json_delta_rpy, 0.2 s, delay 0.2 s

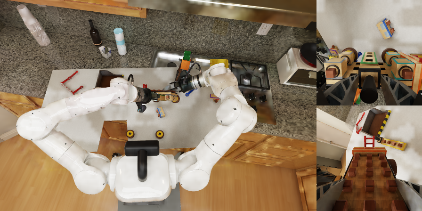R 447 -128 227, 4 86 -51, 38 -48 -79, 78. L 397 -52 255, 40 -49 -78, 29 87 -40, 31. Camera -117 -39 1085, 48 -3 -88, -3 -100 2

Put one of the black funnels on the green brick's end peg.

{"right": {"grip": 0.42}, "left": {"position": {"x": 1.6, "y": -1.4, "z": -2.2}, "grip": 0.00}}
